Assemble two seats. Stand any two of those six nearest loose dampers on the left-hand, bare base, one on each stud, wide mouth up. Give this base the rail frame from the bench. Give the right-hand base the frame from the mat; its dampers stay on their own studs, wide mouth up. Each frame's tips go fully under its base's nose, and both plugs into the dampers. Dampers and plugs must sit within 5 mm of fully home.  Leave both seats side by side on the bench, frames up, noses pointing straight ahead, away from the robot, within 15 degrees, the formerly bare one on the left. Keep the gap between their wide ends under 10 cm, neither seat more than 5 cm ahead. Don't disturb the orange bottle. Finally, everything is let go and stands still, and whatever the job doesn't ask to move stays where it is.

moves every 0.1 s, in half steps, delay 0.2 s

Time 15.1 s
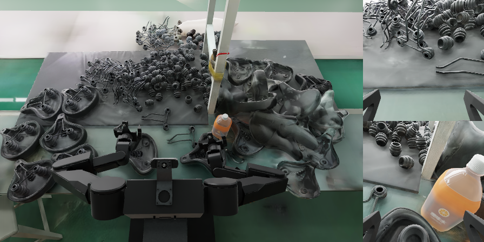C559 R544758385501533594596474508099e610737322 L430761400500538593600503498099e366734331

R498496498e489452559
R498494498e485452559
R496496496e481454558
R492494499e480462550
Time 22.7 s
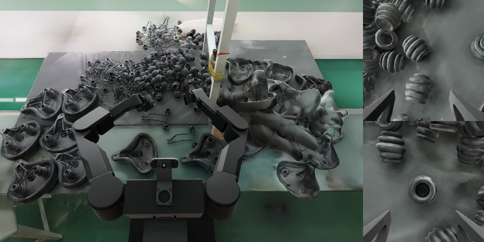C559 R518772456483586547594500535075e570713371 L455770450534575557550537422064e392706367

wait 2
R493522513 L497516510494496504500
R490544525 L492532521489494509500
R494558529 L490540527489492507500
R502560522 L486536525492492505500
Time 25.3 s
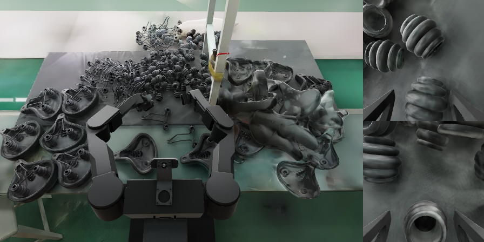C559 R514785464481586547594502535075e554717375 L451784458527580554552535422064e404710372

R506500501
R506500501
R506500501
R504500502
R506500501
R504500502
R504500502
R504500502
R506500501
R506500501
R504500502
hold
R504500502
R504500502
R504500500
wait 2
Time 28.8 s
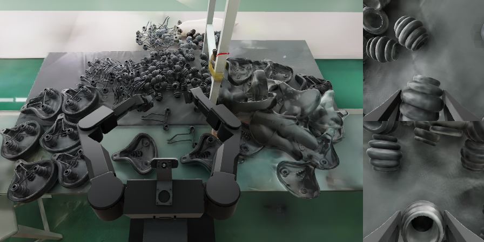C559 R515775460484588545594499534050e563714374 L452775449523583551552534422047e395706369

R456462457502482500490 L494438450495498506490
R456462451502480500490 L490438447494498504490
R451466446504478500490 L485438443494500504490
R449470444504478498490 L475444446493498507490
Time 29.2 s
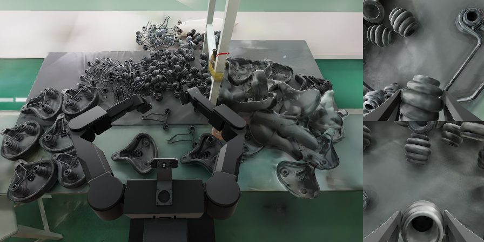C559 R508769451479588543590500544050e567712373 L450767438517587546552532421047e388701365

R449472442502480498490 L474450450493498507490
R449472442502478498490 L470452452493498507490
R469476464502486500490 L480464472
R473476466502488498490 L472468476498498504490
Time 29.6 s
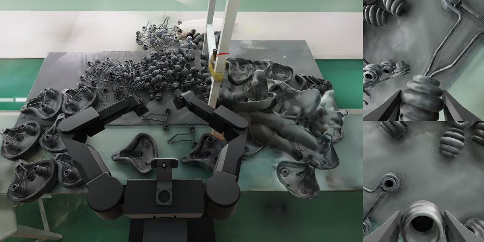C559 R498766440475588540583499555050e569711372 L445760426510592538551528419047e381696360

R468476458502486498490 L459474465493496507490
R451472444502478498490 L446470456491494509490
R467476465502484500490 L462474477497494506490
R465474467504486500490 L466478477496498504490
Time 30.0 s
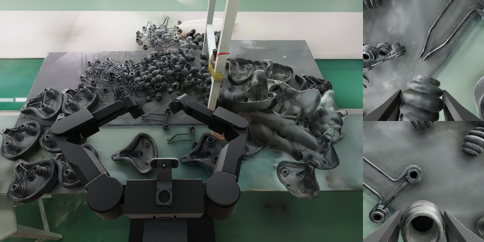C559 R491764431473589536578498563050e569711372 L439756419504594533552526419047e376693356

R458474457504484498490 L453482466491498507490
R443472440502476498490 L432480459489494511490e469458462
R457476459502482500490 L452484478495494506490e482460475
R452476458502484500490 L458482477495496508490
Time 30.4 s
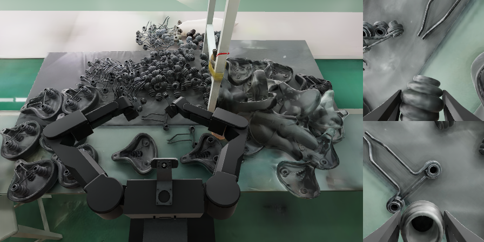C559 R486763424471590534572497569050e569710372 L430754412498596527553523418047e371690352

R450476450502482498490 L453486464491496509490
R437472439502476498490 L434484457489494511490
R448476458502482500490 L454486474495496506490e484464471
R455476460502484502490 L460486475495498506490e490458477
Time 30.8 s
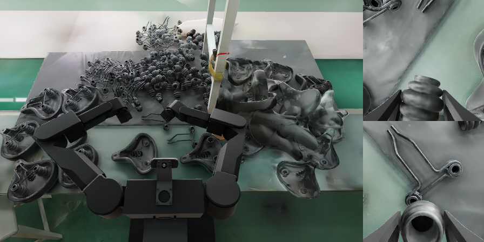C559 R479761415470591530565496576050e567710373 L421752406491598520554522418047e368685347

R456478453502482500490 L449482464491498511490
R443476437502476498490 L438484459489494511490
R452476454504482500490 L456490472494494504490
R454476456504484500490 L460488473494496504490e492466475
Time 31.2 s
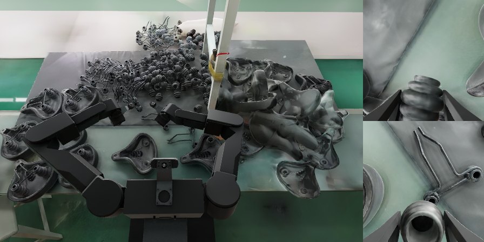C559 R472759406468591526557496582050e563709375 L411750400484598513554520418047e365679342

R458480453502484498490 L453484466491496509490e492458473
R443476439502476498490 L432480459489494513490
R452478454502482500490e465472511 L456490474495494506490
R458486457502482500490e467472511 L483496489
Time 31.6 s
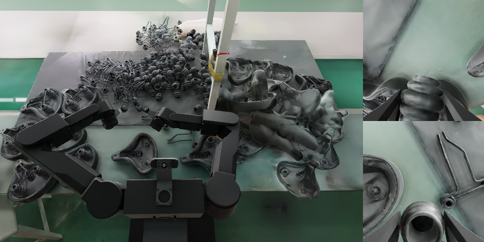C559 R465757398467592523548496587050e558708376 L402749393478597506555518418047e362675337

R460494453502480496490 L502494500
R458498451500480498490 L502492502e506482501
R458512451500482500490 L502492502e506482501
R473524464500490500490 L500490502
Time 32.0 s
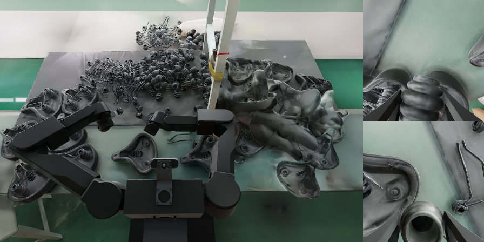C559 R458757390467592520539494592050e552705378 L398749390476597503556517419047e360675333

R477532470498494500490 L506494503
R477532470498494500490 L506496503
R484530475e480512500 L506496501
R489524483 L506496501
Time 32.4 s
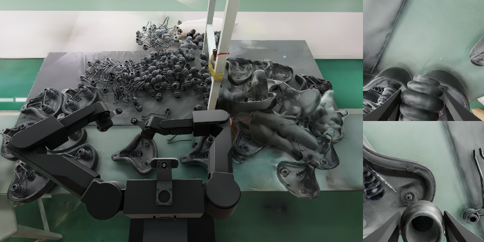C559 R453760385466592518533493594050e547707378 L397748390476597503557517419047e360673333

R491518487498496500490 L506496501
R489516487 L504496502
R489518487 L504496502
R489518489 L504496502
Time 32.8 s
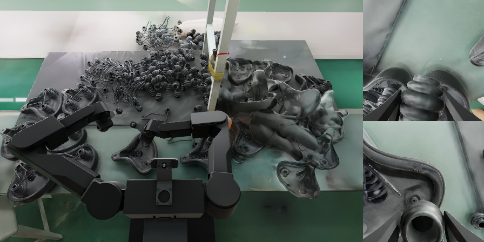C559 R452765383466592518532494595050e545708378 L397748390476597503557517419047e360673333

R489516491500498500490 L504496502
R491512493 L504496502
R492508495 L504496502
R492504497 L504496502
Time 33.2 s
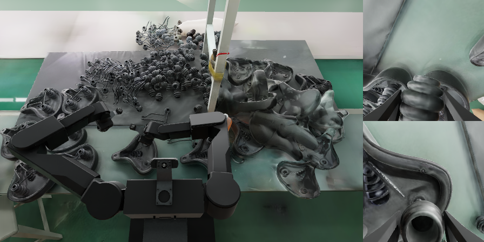C559 R451767381465592517531494595050e544710378 L397748390476597504557517419047e360673333

R492502499
R494502497
R494502497
R494502497
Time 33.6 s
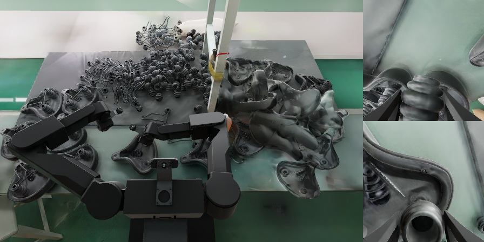C559 R451768381465592517531494595050e544710378 L398748390476597504556517419047e361673333

R494502497
R494502497
R494502499
hold
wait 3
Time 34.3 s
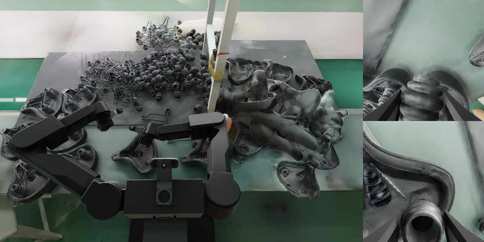C559 R450768381465592517530494595050e543711378 L398748390476597504556517419047e361672333

R500508500502498496490
R500512500501498492490
R500516500501500490490
R498512502501500494490
R500512502
R502510504
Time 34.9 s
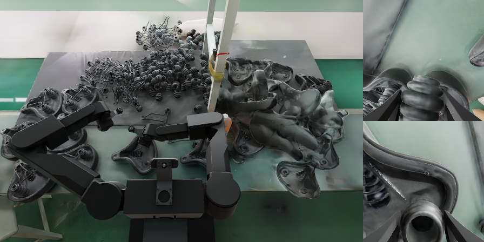C559 R450771380469593517529492595050e541711378 L398748390476597504556517419047e361672333

R502508502
R502504502
R502504502
R502504502
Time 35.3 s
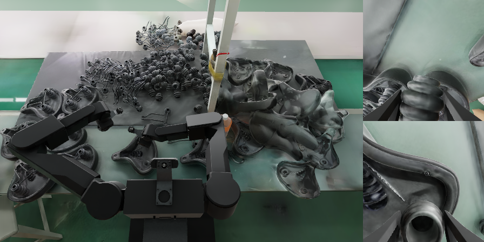C559 R450772381470594518529491595050e540711378 L398748390476597504556517419047e361672333

R502504502
R502504502
R502504502
R502504502
R504510502
R504516502
R506522500
R508526499
R510532497
R512538495496502496490
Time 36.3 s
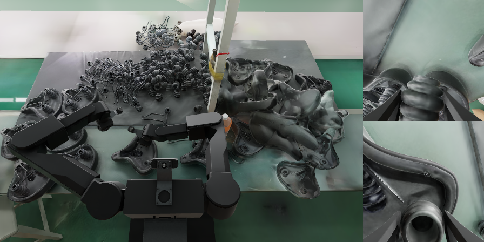C559 R449772381469593519529491595050e540711378 L398748390476597504556517419047e361672333

R515544491494502495490
R500500500500500500490
R500500500
hold
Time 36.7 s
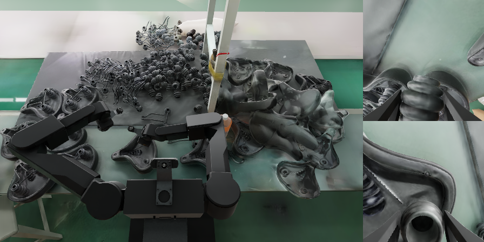C559 R449772383467592520530490595050e540712378 L398748390476597504556517419047e361672333

hold
R502490500
R502480500
R500478494498500498490
R501482490494500497490
R499492492
R500498496
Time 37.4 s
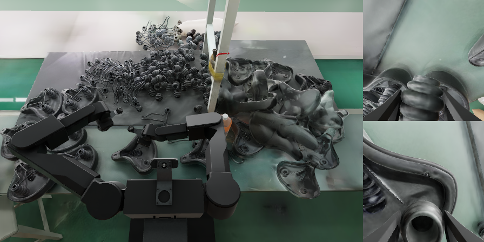C559 R449772382469593519530491595050e540712378 L398748390476597504556517419047e361672333

R498500498
R498496500
R498492502
R498492502
R498492502
R498494500
R498496500
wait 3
R500504500
R498508500
R500512502
R502514502
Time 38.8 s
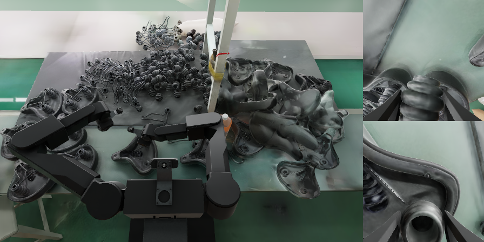C559 R449772381469594517530492595050e539711378 L398748390476597504556517419047e361672333

R504518502
R506522500
R508524499
R510528499
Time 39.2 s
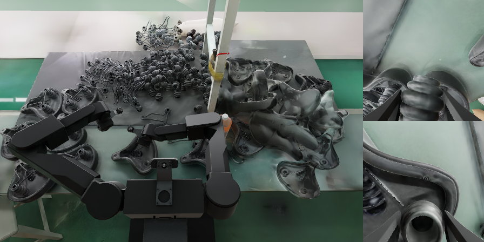C559 R448773382468593518529492595050e539712378 L398748390476597504556517419047e361672333

R510528501
R510528501
R512526501
R512532501
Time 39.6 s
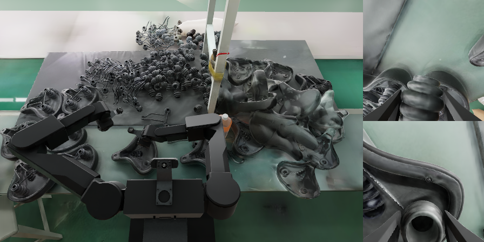C559 R448775381468593518529492595050e539713378 L398748390476597504556517419047e361672333

R514532501
R500500500500500500490
hold
hold
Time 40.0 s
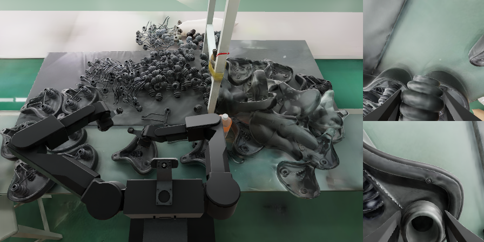C559 R448775381468593518528491595050e539713378 L398748390476597504556517419047e361672333

hold
R500502500500500500525
R500502500500500500525
R500502500500500500521
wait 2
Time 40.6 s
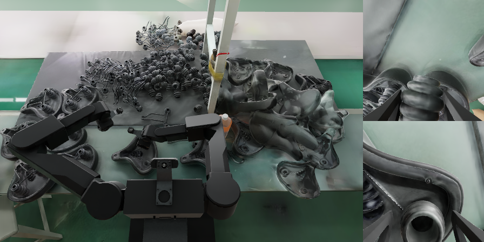C559 R448775382468593518529491595071e539713378 L398748390476597504556517419047e361672333

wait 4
R510472495
R519444490
R517448491
R525434508
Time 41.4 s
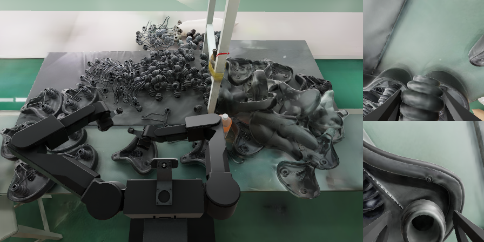C559 R448775380469593517528492596072e539713378 L398748390476597504556517419047e361672333

R536430523502500502500
R530440522
R527446538502498504500
R528452544498492502500
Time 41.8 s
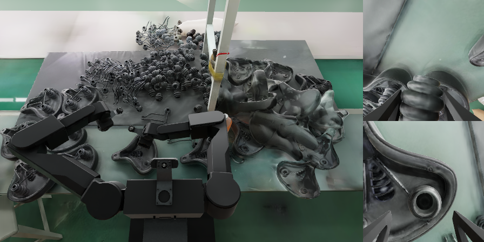C559 R451765380467593517527492596072e543708378 L398748390476597504556517419047e361672333

R538442569500498504500
R544450593502504504500
R544464591500502504500
R541476585498502502500
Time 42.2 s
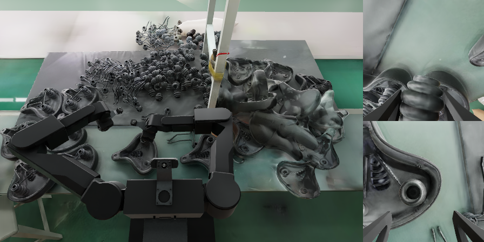C559 R455757385465593512519495598072e549703378 L398748390476597504556517419047e361672333

R541482585500502502500 L523504482494498504490
R541486587500502504500 L547506466489498509490
R543490585498502504500 L572512452485504509490
R538490567 L553512462489504507490
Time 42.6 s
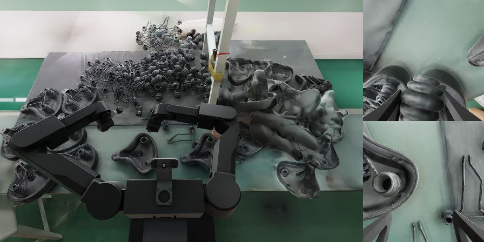C559 R460755397463592508513497599072e554700378 L399747389474596501559517421047e362672335

R536492567502506502500 L545516458487502507490e531486534
R533496563500498504500 L548518452485498509490e540482543
R539502579500500502500 L562512449485504513490
R531498564 L547504464489504507490
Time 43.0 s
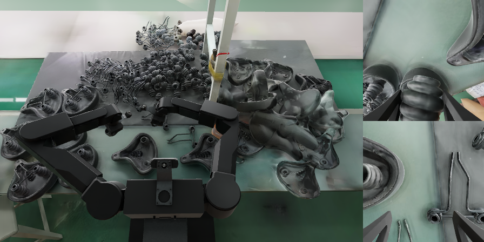C559 R464757407460592505509499600072e555699377 L410749382469595493560514421047e367670342

R527508556500506500500 L541510462489502507490
R520516545500498502500 L547512458487496511490
R521528554 L562512449483504513490
R520518545502504500500 L545506466491506509490
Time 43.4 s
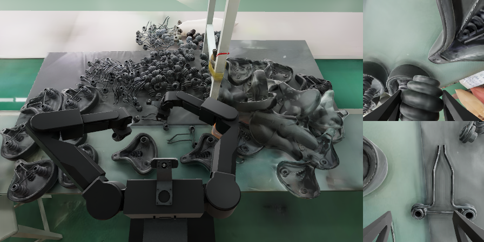C559 R469759417459591503507500600072e555699378 L420750375465592485562511422047e376668350

R519532533500502500500 L537506465491502507490
R514546523 L545508458487496509490e567486539
R516560527496502498500 L560510451485502511490e594484550
R514544521 L542506468491506511490
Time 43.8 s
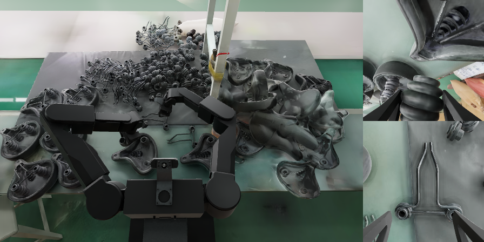C559 R472762424457590504506498600072e552700378 L430751368460589477563508422047e387665358

R509518517 L536510469489500509490
R505500508 L541518462485494511490
R502496504 L553524462485500511490e592510541
R502496502 L552536470490502505490e585516535
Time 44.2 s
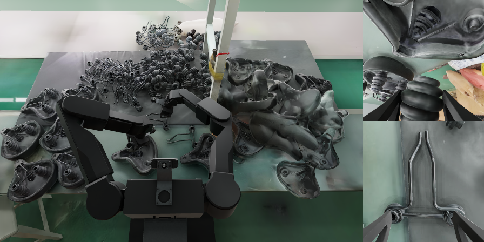C559 R473770427457590503507500600072e548703378 L439752361454583470563507423047e401663366

R502496502 L533540485
R502496502 L523542486498496504490
R502496502 L513530489496496502490
R502496502 L510526497
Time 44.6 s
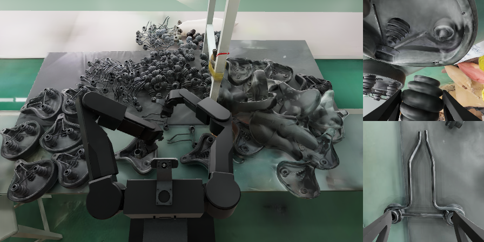C559 R473770427458590503507500600072e548703378 L449758354451580466562504421047e415667372

R502496502 L506528501
R502496502 L508532499498498502490
L506530498
L504524502
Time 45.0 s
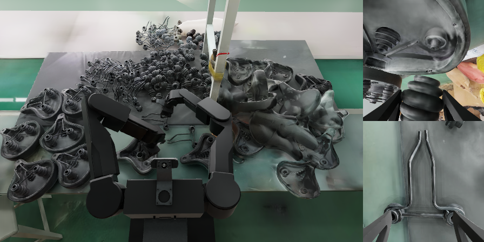C559 R473770427458591503507500600072e548703378 L451762352451580465562503422047e418671374

L504522502
L504522502
L504524502
L502520504498496502490
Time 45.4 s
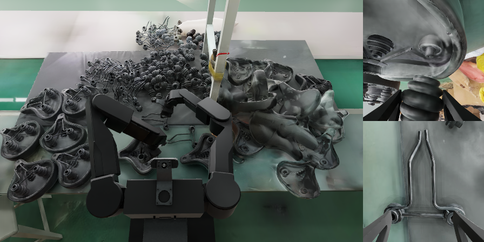C559 R474770427458591503507500600072e548703378 L452766351450579464562503422047e421674375

L500516506
L500512506
L498508504
L498508504
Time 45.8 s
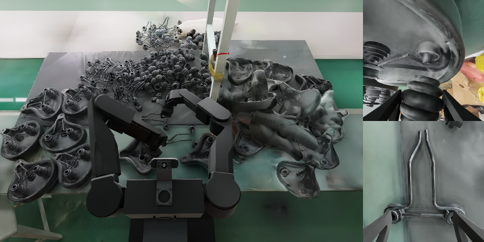C559 R474770427458591503507500600073e548703378 L453768351451579463563503422047e422677376

L498508504
L498508502
L498508502
L498508504
L498508502
L498508502
L498508502
L498508502
L498508502
L500506504
L500504504
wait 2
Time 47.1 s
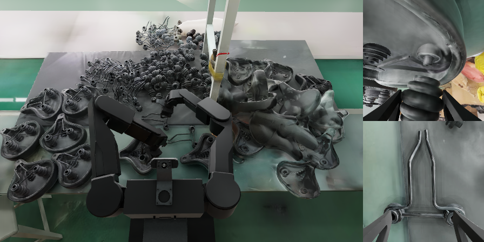C559 R474770427458591503507500600073e548704378 L452769351450578462563503423047e422677376

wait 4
R492528499510498505500 L498508498
R486550497519500508500 L498514496498498500490
R491548485510500505500 L498514496
R496552480502498502500 L500512500
R496540496504500502500 L500510502
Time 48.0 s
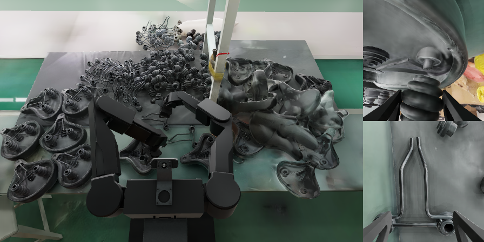C559 R471773428454588511508491599073e549705378 L452770351450578462564503423047e422679376

R494536502 L500510500
R496530498500502500500 L500506500
R492528499
R488524501
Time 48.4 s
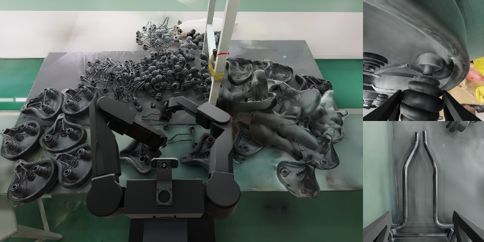C559 R470779427453587513507489599073e549709378 L452772351450578461564503423047e422681377

R488524503
R490526501
R494526502
R494526502
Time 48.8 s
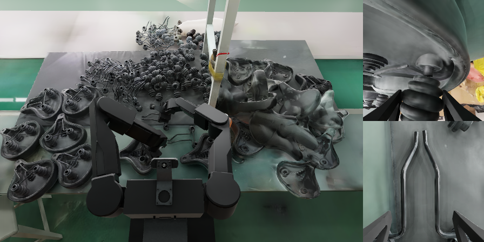C559 R468782428452587514507488599073e547711378 L452772351450578461564503423047e422681377

R494522500
R496516498
R498512498
R500510500
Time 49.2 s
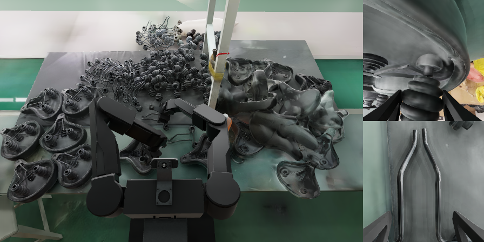C559 R467785428453587514508488599073e544712378 L452773351451578461564503423047e422681377

R498510500
R498510498
R498508498
R498508498
R498508498
